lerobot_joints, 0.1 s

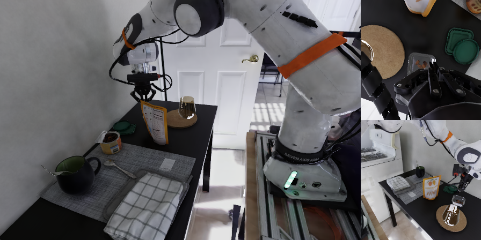R joints 1 46 -30 -87 33 118 22, 631 -236 86, -6 17 -98, 89 45 2, 7. Camera 183 508 534, 28 -80 -54, -95 -31 -4
{"j1.pos": 0.8, "j2.pos": 46.4, "j3.pos": -30.5, "j4.pos": -86.8, "j5.pos": 32.8, "j6.pos": 117.6, "j7.pos": 21.8, "grip.pos": 8}

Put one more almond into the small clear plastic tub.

{"j1.pos": 0.8, "j2.pos": 46.1, "j3.pos": -31.4, "j4.pos": -90.0, "j5.pos": 31.7, "j6.pos": 120.9, "j7.pos": 19.8, "grip.pos": 0}
